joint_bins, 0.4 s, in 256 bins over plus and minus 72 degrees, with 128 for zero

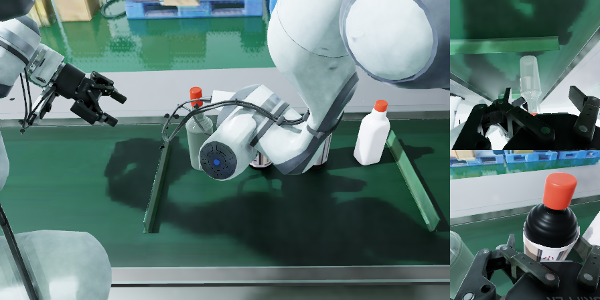R joints 57 27 -16 -124 -101 137 -33, 564 0 116, 85 -22 -47, -25 -97 0, 88. L joints 10 24 12 -110 -51 104 138, 567 335 175, 1 -75 -66, 100 -1 3, 88. Camera -186 38 702, 75 4 -66, 3 -100 -4

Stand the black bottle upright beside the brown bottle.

135 104 132 116 143 118 111 255 128 128 128 128 128 128 128 255
